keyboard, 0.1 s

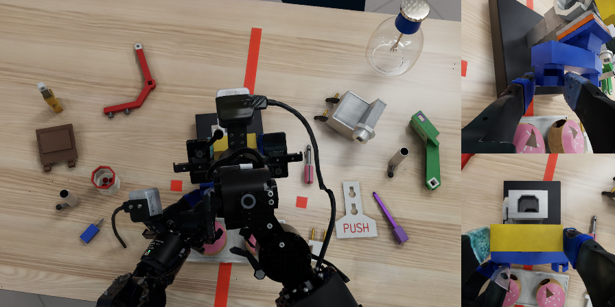R 6 729 266, -5 79 60, 100 0 9, 62. L -39 814 212, 45 32 83, 72 -69 -12, 26. Camera 895, 0 95 32, 100 0 0

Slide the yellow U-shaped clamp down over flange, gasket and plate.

R> x14 L> x14
